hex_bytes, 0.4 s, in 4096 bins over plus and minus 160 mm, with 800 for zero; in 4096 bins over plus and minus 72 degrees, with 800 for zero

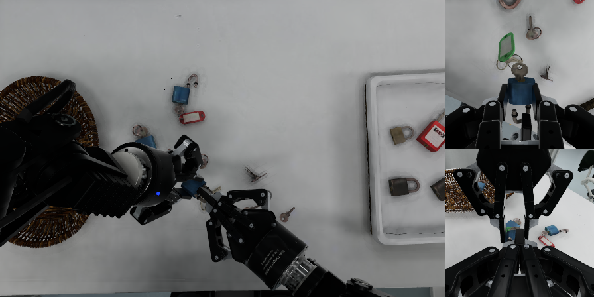R -37 563 -3, -72 34 60, 58 -17 80, 0. L -64 584 12, 34 94 -6, 58 -15 80, 30. Camera 703, -2 99 12, 100 2 0

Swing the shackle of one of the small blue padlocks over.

775772813800800800FFF800800800800800800FFF
